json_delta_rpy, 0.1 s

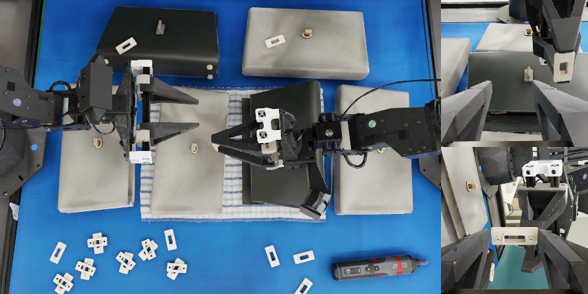R -31 16 197, -6 98 -17, 10 18 98, 38. L 19 64 202, 4 -99 -15, -100 -4 -1, 32. Camera -159 12 778, 21 1 -98, 1 -100 -1

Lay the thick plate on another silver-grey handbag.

{"right": {"position": {"x": 4.6, "y": 4.0, "z": 1.9}, "rotation": {"roll": 2.0, "pitch": -1.6, "yaw": -0.5}, "grip": 0.45}, "left": {"position": {"x": -4.7, "y": -1.2, "z": 2.3}, "rotation": {"roll": -1.6, "pitch": -0.2, "yaw": -0.6}, "grip": 0.53}}
